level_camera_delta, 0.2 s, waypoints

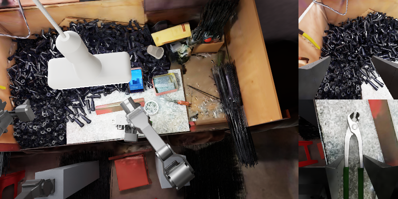R -102 965 116, -34 94 2, 7 0 100, 34. L -519 719 165, -5 63 77, 100 -2 8, 86. Camera 1006, 0 97 24, 100 0 0

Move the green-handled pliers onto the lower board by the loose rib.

R522461503500510501466 L500500500
